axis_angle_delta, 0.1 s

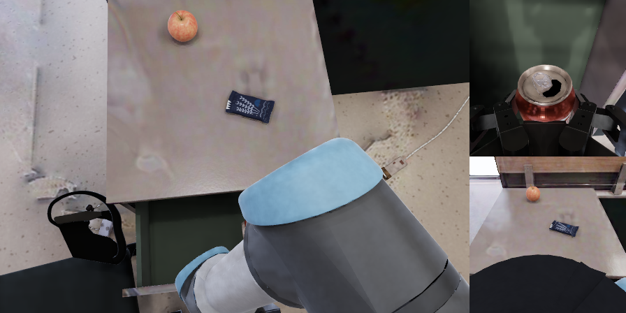R 248 -107 -77, 3 47 -88, -100 6 0, 63. Camera 154 18 889, 30 -5 -95, -16 -99 0

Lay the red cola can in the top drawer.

position: 0.1 1.7 -7.3; rotation: 0.95 -0.31 0.02 0.7; gripper: 6.3
